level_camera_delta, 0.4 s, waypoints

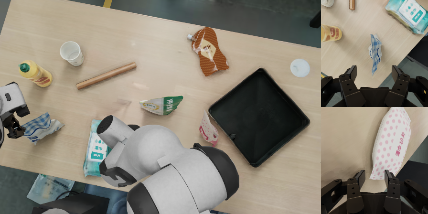R 0 1270 -1, 52 74 -43, 57 -67 -47, 38. L -433 1026 157, 0 100 0, 44 0 -90, 66. Camera 1300, 0 98 19, 100 0 0

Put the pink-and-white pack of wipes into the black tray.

R495530506501501500499 L500500500500500500499
